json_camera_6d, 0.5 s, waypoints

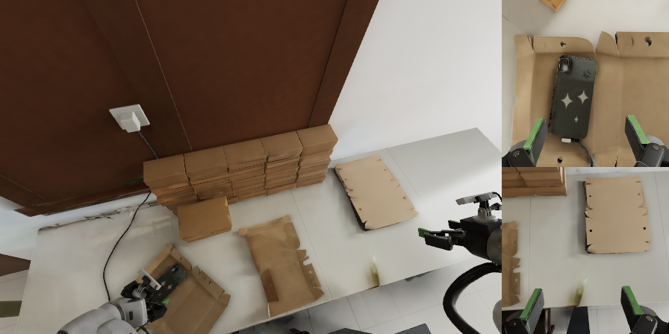R 518 172 661, -11 2 99, 97 -21 11, 85. L -330 446 828, 23 16 96, 83 48 -28, 85. Camera 1060, 0 -52 -86
{"right": {"position": [0.518, 0.172, 0.661], "rotation": [-0.209, -0.978, -0.005, 0.972, -0.208, 0.107], "gripper": 0.085}, "left": {"position": [-0.330, 0.446, 0.828], "rotation": [0.504, -0.864, 0.022, 0.832, 0.478, -0.280], "gripper": 0.085}}

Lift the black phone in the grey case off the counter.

{"right": {"position": [0.518, 0.172, 0.661], "rotation": [-0.209, -0.978, -0.005, 0.972, -0.208, 0.107], "gripper": 0.085}, "left": {"position": [-0.367, 0.460, 0.875], "rotation": [0.630, -0.777, -0.024, 0.721, 0.595, -0.354], "gripper": 0.085}}
